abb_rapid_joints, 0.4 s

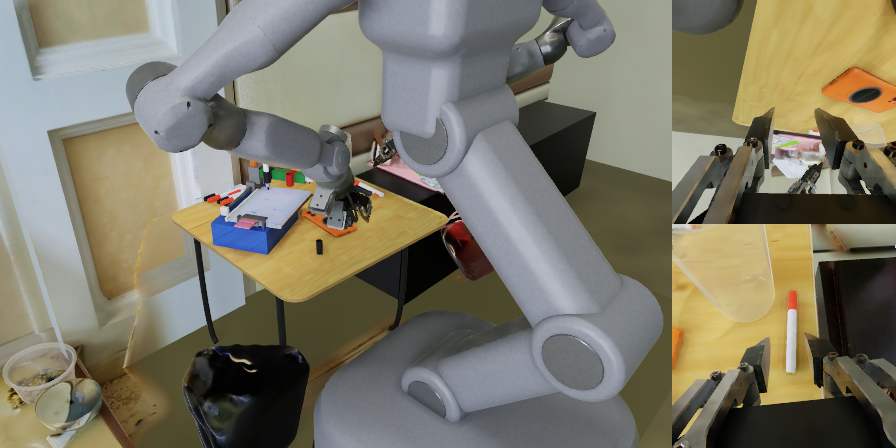R joints -75 36 -1 105 62 -17 31, 399 -306 107, 63 2 -78, 7 -100 3, 34. L joints 29 -43 71 -110 145 -23 11, 211 -24 101, 21 -61 -77, 94 33 0, 37. Camera -568 827 713, 62 -62 -48, -70 -71 0
T_ROB_R: MoveAbsJ [-75.2,35.6,-0.7,105.0,61.9,-17.2,30.7], vmax, fine, tool0;
T_ROB_R: g_MoveTo 34.1;
T_ROB_L: MoveAbsJ [28.7,-42.9,71.3,-110.5,144.9,-23.2,11.3], vmax, fine, tool0;
T_ROB_L: g_MoveTo 36.9;

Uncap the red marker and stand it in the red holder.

T_ROB_R: MoveAbsJ [-75.0,40.4,-1.5,100.8,61.0,-14.3,32.6], vmax, fine, tool0;
T_ROB_R: g_MoveTo 33.9;
T_ROB_L: g_MoveTo 37.0;
